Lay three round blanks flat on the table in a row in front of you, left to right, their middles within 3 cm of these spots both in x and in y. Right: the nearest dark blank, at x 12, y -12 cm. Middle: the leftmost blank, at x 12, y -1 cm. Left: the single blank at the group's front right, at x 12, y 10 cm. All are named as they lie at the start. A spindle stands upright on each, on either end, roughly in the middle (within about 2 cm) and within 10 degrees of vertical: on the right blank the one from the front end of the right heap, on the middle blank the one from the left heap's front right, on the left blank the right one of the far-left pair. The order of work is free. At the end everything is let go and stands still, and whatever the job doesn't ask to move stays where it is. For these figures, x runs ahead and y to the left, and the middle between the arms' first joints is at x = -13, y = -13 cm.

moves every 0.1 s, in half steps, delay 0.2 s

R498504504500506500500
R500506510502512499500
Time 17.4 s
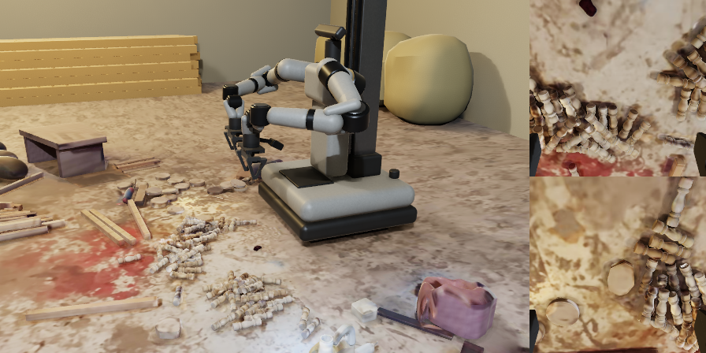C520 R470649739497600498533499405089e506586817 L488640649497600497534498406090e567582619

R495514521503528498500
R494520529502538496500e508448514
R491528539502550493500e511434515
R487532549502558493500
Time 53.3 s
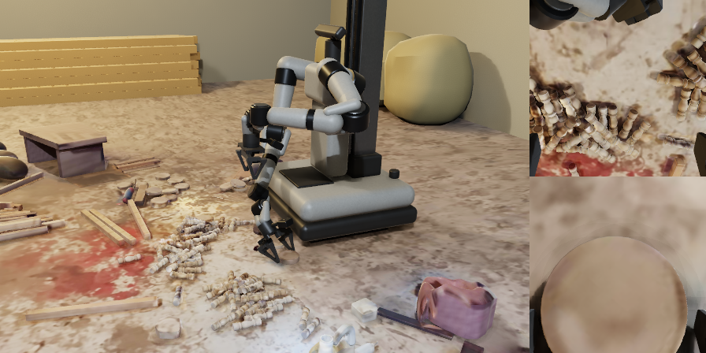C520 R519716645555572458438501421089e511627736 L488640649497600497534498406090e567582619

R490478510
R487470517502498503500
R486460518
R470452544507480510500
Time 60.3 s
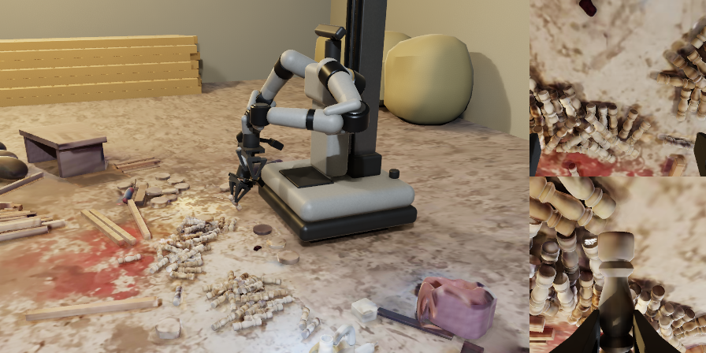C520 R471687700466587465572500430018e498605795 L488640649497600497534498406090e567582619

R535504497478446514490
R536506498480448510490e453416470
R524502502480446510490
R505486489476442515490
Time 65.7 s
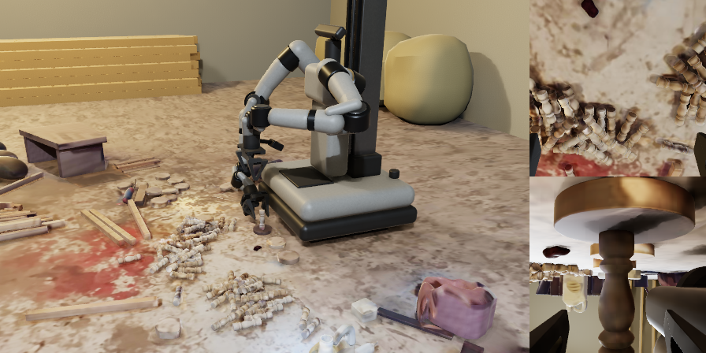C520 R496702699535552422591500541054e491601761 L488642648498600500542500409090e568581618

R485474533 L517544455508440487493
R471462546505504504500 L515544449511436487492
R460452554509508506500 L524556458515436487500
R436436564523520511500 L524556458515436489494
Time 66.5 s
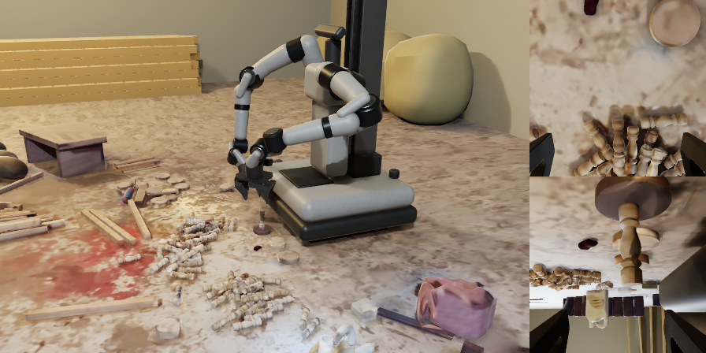C520 R483685718520572433596498526054e487573772 L494661632505597523596502473072e576578618

R436436542533526508500 L525558457518436497500
R460456524522518503500 L525558457517436500494
R476470515514512502500e515480534 L525556460518436501500
R490486510507506500500e509500540 L527556458517436503494
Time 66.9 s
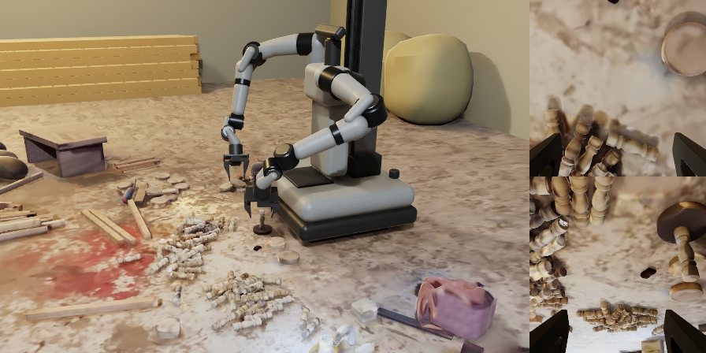C520 R469672725503587450600501507054e490555778 L497671625491593535598502519063e579578618

R498494507 L527558456515438504500
R504504509 L528558457515438507493
R505502504 L527558456515436507500
R502500503 L527560458513436508494
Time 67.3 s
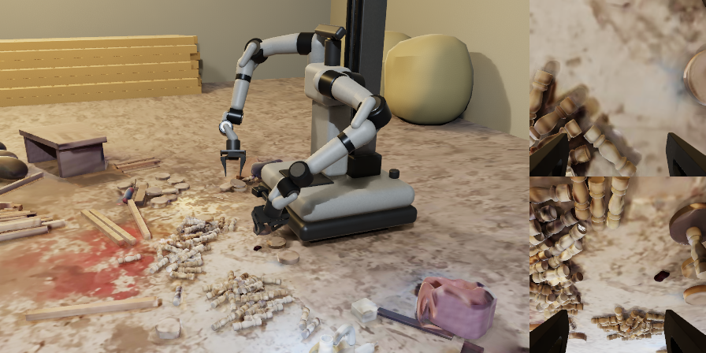C520 R468670726501588453600501503054e491553781 L500681616469587538580503560054e582580618

Re503508518 L523560461511436509500
Re503508518 L522562466511440512494
L520564470509444513500
L516562481506460508500
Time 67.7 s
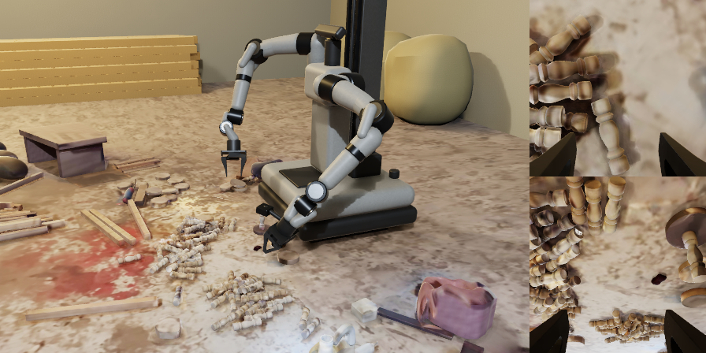C520 R468671727501588453600500504054e491554782 L504691607447581525545502589046e583586619

L509558489504476505500
L499540496502488506500
L497528500501496504500
L498514501
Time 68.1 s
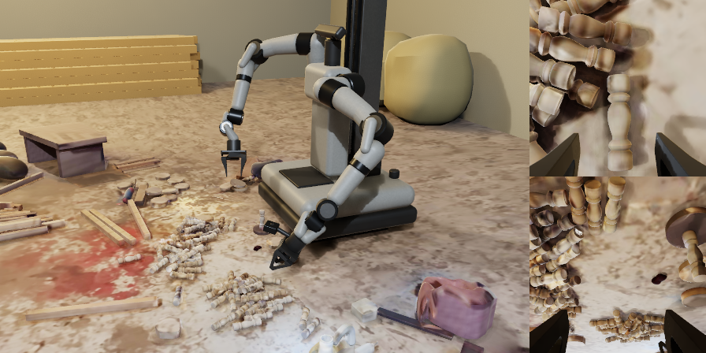C520 R468671727501588453600500504054e491554783 L506702604439578516526500596044e584594621

L500506500
hold
hold
L502508499500500503500
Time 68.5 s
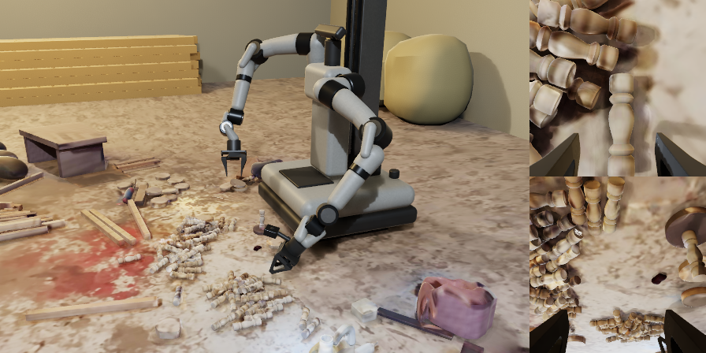C520 R468671727501588453600500503054e491554783 L506704604439577516526500597044e584598622

L504516502501500504500
L509532506504500509500
L509542509506502515500
L510544507505500514500
L509540513505500511500
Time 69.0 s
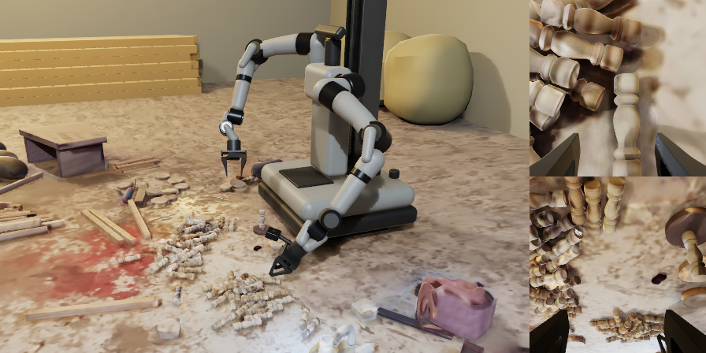C520 R468671727501588453600500503054e491554783 L506708603433572517526502597044e584603624

L503526508504500509500
L502520503504500505500
L502514503502500503500
L501510504501500504500
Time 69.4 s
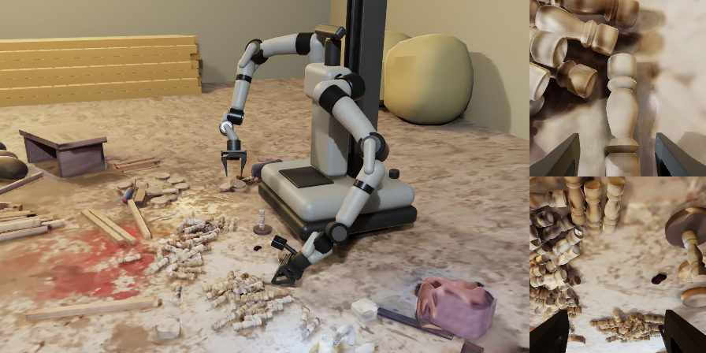C520 R468671727501588453600500503054e491554783 L508714604429568518526501597044e584611628

L502510503
L502510503501502502500
L501504502501502502465
L500502500501500502465
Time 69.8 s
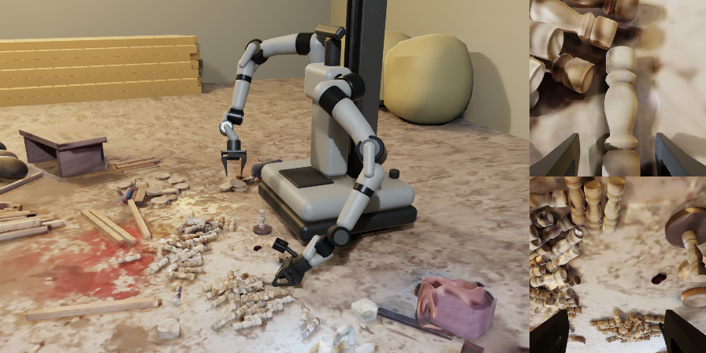C520 R468671727501588453600500503054e491554783 L508716604427566519526501597044e584614630

L501502502503500500480
L501502502502500499491
L501502502500500500491
L501500502500500500491
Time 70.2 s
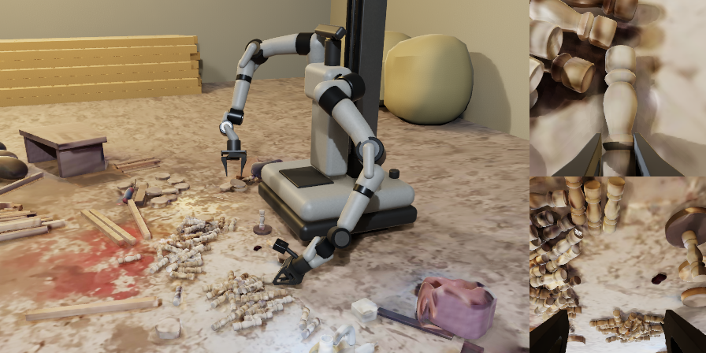C520 R468671727501588453600500503054e491554783 L508716604427566519526501596018e584614630

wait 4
L501496502
L501490502
L499474498500500497490
L495460494
L494442495497500492490
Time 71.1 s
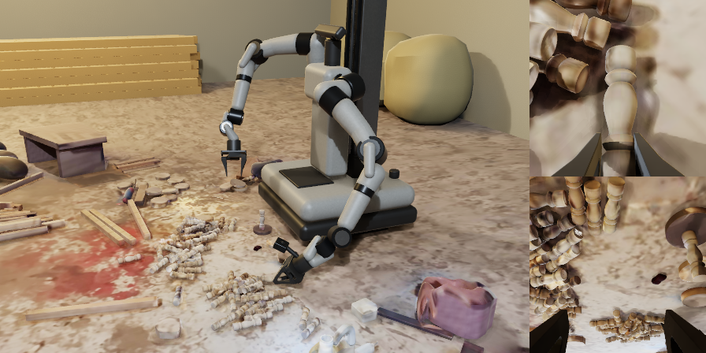C520 R468671727501588453600500503054e491554783 L508714605428566520527500596018e585611629

L495434496495500486490
L480426510487502472490
L470424520482504459490
L456428535483506456490
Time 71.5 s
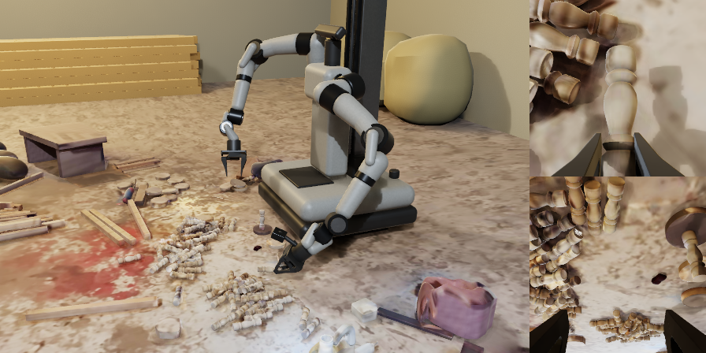C520 R468671727501588453600500503054e491554783 L509705608437576518526499596018e585599623

L450438534484504457490
L455454540483504456490
L452460553484506457490
L453460564485508456490
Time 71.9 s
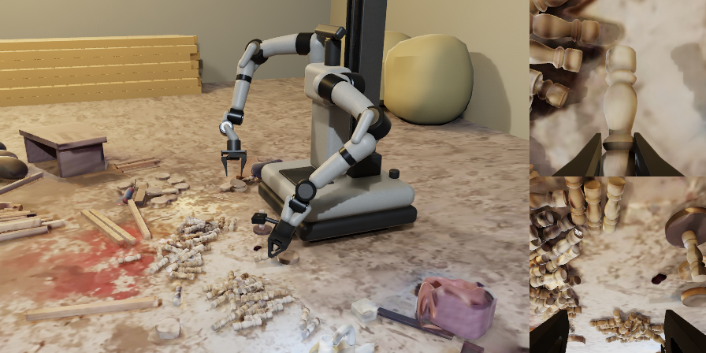C520 R468671727501588453600500503054e491554783 L504695615469595510528499596018e578589620

L455460567483508453490
L460464584482512451490
L470470594481512450490
L480478591486510461490
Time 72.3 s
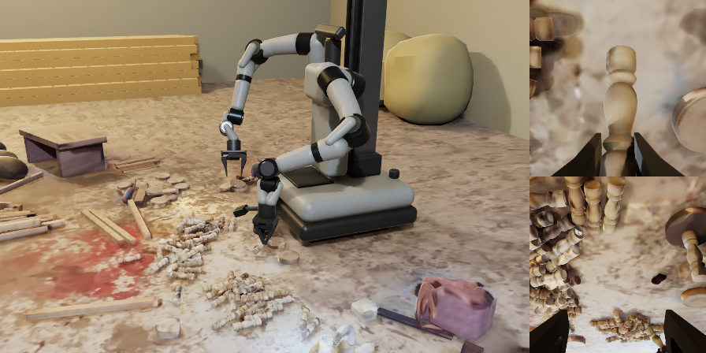C520 R468671727501588453600500503054e491554783 L500689628507600497532500595018e562596624

L485482581490510473490
L500488562488510477490
L501488556486510478490
L498490558489508481490
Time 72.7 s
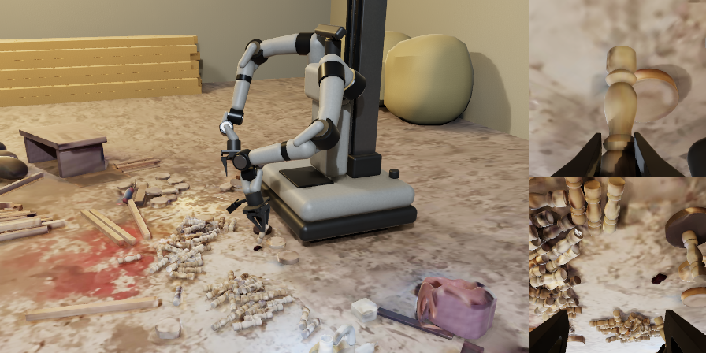C520 R468671727501588453600500503054e491554783 L501688645532594488539499592018e542598634

L501492559490508483490
L499494570484510482490e392424613
L496492587482514479490
L491500593485516483490
